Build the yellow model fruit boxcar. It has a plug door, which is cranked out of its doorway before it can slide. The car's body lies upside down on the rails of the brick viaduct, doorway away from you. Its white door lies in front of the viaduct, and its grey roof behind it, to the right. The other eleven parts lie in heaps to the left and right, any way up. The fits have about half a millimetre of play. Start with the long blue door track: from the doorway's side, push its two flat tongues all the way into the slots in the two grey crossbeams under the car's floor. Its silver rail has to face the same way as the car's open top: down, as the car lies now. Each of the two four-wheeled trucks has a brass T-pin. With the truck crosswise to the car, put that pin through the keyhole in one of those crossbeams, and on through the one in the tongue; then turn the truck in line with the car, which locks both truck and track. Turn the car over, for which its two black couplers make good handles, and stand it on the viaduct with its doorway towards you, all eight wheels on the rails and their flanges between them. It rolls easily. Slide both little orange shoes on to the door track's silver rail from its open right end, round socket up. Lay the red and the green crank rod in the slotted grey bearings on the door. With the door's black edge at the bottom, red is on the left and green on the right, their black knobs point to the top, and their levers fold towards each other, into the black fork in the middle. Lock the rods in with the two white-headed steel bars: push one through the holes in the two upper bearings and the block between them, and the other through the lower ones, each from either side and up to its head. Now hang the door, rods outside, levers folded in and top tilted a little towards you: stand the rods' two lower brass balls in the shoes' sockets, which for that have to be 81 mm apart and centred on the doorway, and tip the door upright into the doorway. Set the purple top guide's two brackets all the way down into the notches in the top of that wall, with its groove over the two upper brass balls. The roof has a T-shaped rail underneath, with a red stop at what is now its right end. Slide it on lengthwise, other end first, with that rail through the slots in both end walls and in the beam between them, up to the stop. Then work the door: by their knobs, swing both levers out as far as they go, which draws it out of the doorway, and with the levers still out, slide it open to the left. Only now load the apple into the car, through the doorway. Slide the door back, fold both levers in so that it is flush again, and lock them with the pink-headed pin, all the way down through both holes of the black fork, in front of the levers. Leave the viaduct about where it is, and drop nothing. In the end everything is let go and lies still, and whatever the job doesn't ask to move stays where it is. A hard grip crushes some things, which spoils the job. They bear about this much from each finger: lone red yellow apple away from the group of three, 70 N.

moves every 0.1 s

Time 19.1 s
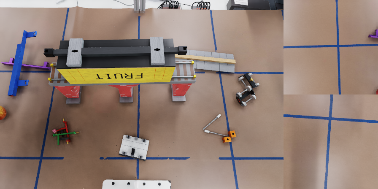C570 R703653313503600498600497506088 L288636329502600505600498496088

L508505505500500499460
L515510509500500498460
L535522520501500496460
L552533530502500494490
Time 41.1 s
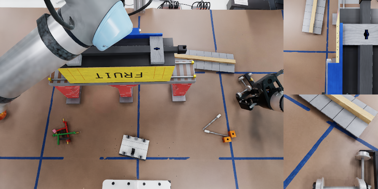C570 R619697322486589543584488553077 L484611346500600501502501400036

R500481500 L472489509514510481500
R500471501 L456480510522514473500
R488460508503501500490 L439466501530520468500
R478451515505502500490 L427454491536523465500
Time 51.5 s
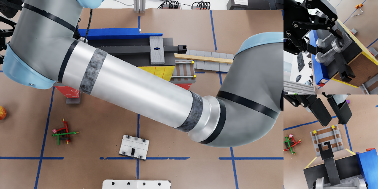C570 R450618329500600500519500598077 L420616336576556533477571434036

R500500502500469500490
R500499502500480500490
R500499502500489500490
R500499502500495500490
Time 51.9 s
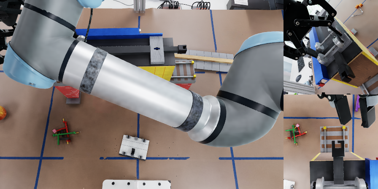C570 R450618330500600499499501600077 L420616336576556533477571434036

hold
hold
hold
hold
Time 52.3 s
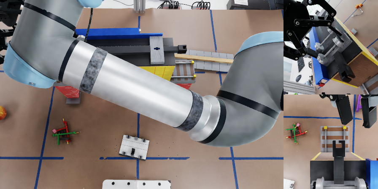C570 R450618330500600499498501600077 L420616336576556533477571434036

R500499501500500500514
R500499501500500500509
R500499501500500500509
R500499501500500500509
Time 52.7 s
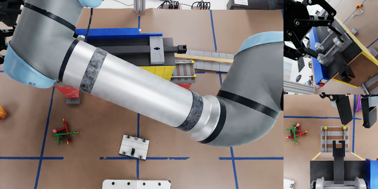C570 R450618330500600499497501600082 L420616336576556533477571434036

R500497501500500500509
R500494501
R501484503501501501500
R503474505
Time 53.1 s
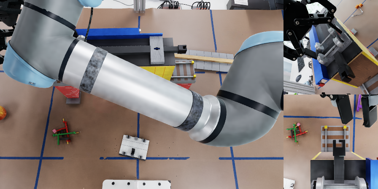C570 R450618329500600499498501600086 L420616336576556533477571434036

R516464516504509505500
R530459526506517508500
R553458537509527513500
R574461546510535517500
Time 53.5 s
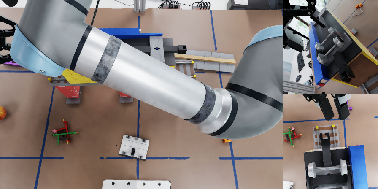C570 R456608335494600504510497599086 L420616336576556533477571434036

R590462547511537519500
R600463545511538521500
R608466540511534520460
R613468534510531518460
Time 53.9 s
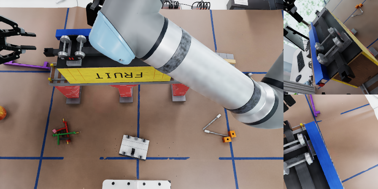C570 R479600346481597517541492591086 L420616336576556533477571434036

R617473529510526515460
R619477524510522513490
R621484520510518510460
R622489517510514507470
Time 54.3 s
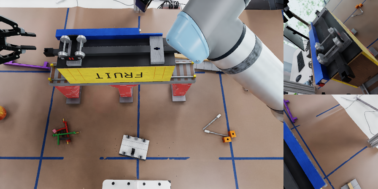C570 R504595352476593528557491582048 L420616336576556533477571434036

R622496515510511503484
R623502513510508500487
R622509511509505497493
R622515510509503494500
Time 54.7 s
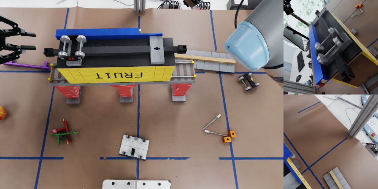C570 R537595355477590538564485575032 L420616336576556533477571434036

R621522508508501492500
R620527506507499490500
R618535504505498489500
R616540502504498488500
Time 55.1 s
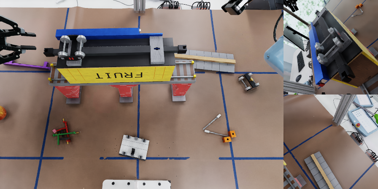C570 R566602357484589543563476574032 L420616336576556533477571434036

R612548498502498488500
R610554496500499488500
R604563492498500490500
R600569488497502491500
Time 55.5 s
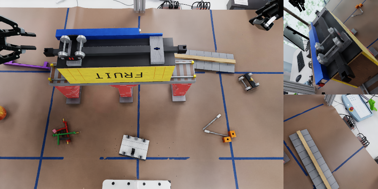C570 R592615356492590543559470575032 L420616336576556533477571434036

R593578484495505494500
R587584479494508497500
R577590473492512501500
R569596468491516505500
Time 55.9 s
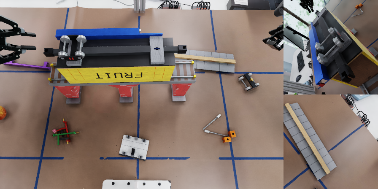C570 R611632352497592540562471573032 L420616336576556533477571434036

R559599461490521509500
R551602456489525512500
R543601450488529514500
R537599445488532516500
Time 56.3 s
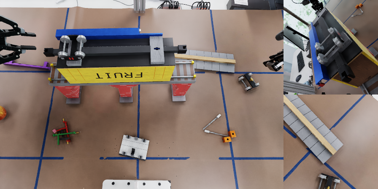C570 R625656343496595532576482563032 L420616336576556533477571434036

R529582450489529514500
R523566456491525512500
R516544470494517508500
R510527481496511505500
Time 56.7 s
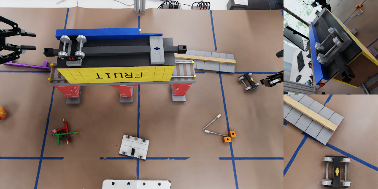C570 R631676331491596525590497543032 L420616336576556533477571434036

R505514490498506502500
R503507495499503501500
R501503498
R501502499
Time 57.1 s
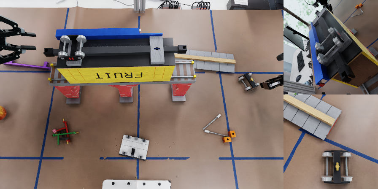C570 R632679329491597524592499540032 L420616336576556533477571434036

hold
hold
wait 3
R498502504
R497505508
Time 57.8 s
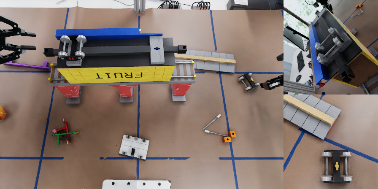C570 R633679329491597524592499539032 L420616336576556533477571434036

R493512517
R489518524
R487525527
R487529528
